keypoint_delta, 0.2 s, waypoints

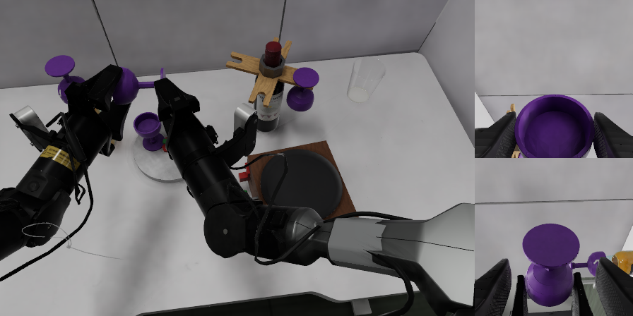R -102 412 338, -47 2 88, -2 100 -4, 62. L -180 409 365, 35 1 94, 4 -100 0, 55. Camera 694, 0 86 51, 100 0 0

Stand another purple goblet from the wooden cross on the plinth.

R529503511494488494507496508 L507509507505520500489497502
